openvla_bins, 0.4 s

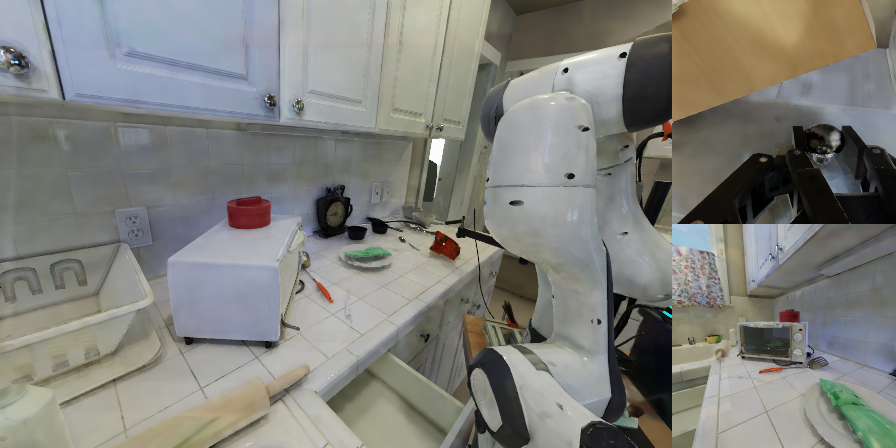R 218 469 480, -11 72 69, -75 39 -53, 32. Camera 448, 6 -95 -30

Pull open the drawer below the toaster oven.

128 128 128 128 128 128 0
